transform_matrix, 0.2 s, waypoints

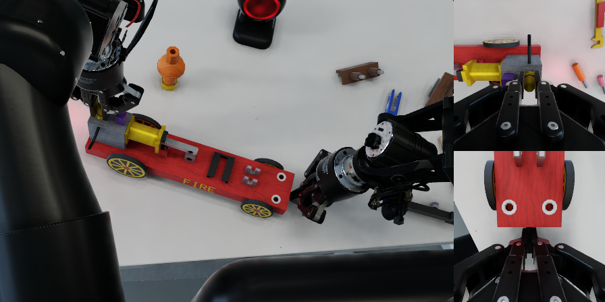R 295 -96 39, 8 24 -97, 94 -35 0, 8. L 412 240 140, -1 0 -100, 35 94 -1, 16. Camera 3 197 883, 41 -18 -89, -9 -98 16
right matrix: 0.337 0.938 0.084 0.295 0.907 -0.347 0.236 -0.096 0.251 -0.003 -0.968 0.039; gripper: 0.008
left matrix: -0.937 0.349 -0.012 0.412 0.349 0.937 -0.003 0.240 0.010 -0.007 -1.000 0.140; gripper: 0.016

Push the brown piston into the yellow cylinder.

right matrix: 0.306 0.949 0.079 0.299 0.918 -0.316 0.240 -0.109 0.253 -0.001 -0.967 0.040; gripper: 0.000
left matrix: -0.949 0.315 -0.002 0.405 0.315 0.949 -0.005 0.231 0.001 -0.006 -1.000 0.143; gripper: 0.000
